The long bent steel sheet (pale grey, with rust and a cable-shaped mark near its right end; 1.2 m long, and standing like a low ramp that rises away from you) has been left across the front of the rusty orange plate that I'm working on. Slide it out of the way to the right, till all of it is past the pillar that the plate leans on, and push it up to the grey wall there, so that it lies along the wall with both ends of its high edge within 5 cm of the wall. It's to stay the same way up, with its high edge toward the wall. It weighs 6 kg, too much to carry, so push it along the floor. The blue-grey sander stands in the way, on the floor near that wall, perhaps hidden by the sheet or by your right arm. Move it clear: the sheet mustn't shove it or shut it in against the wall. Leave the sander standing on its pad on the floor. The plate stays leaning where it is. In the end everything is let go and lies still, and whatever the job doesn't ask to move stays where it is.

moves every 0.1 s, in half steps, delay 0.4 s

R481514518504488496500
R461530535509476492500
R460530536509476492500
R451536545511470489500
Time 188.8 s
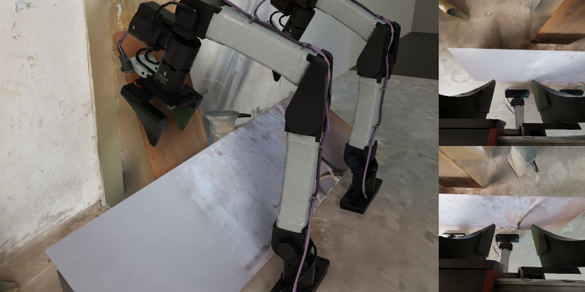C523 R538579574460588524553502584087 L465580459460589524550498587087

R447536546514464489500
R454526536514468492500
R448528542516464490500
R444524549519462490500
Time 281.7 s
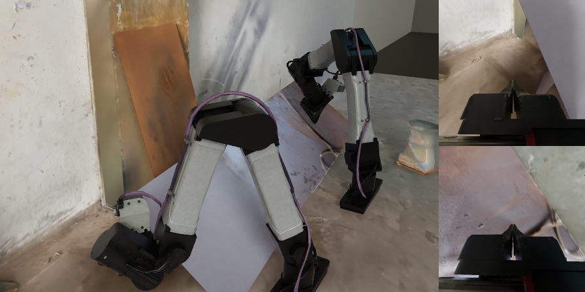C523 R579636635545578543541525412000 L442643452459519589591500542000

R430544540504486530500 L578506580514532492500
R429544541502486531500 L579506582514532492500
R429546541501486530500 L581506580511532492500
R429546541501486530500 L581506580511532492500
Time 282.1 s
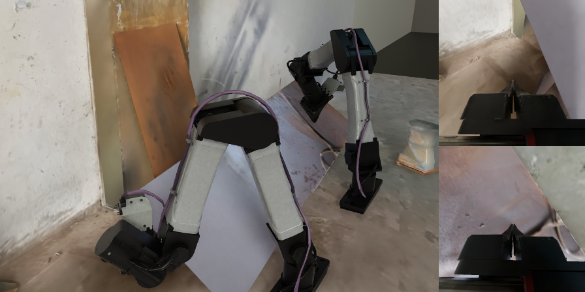C523 R579636636545578544541526413000 L442643453459519589591500542000

R429548538501486530500 L579506579511532492500
R429548536501486530500 L581504578513532493500
R429550533501486530500 L579504576513532493500
R447546523498490524500 L563506562510524493500
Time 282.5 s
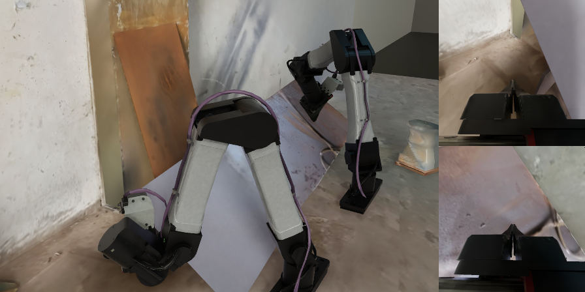C523 R579636639545577545542526413000 L443643455459519589591500542000

R462544515495492518500 L550506549509518494500
R473542507493494513500 L540506539506514494500
R473542507493494513500 L539506537506514494500
R482540504493496510500 L533506532504512496500
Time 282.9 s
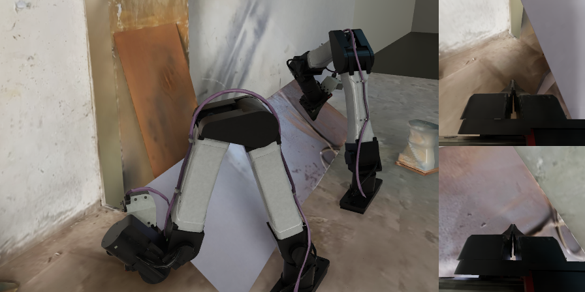C523 R579635641545577545542527413000 L444644456459519589591500542000

R489538500491496506500 L529508527503510494500
R492538497490498504500 L526510524501506496500
R496536496489498503500 L522508520501504496500
R500536492489498500500 L518510516
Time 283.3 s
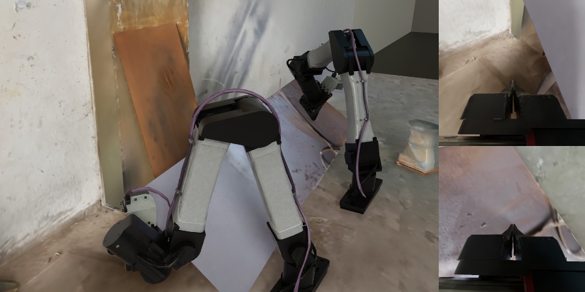C523 R579635641545577545542526413000 L444644456458519589590499543000

R503534489489498500500 L514510512500502497500
R506532489487500498500 L510510507499500499500
R506532489489500500500 L510510507
R504530490490498498500 L510510507
R502528490490498501500 L510508507
R499528490490498501500 L510508507
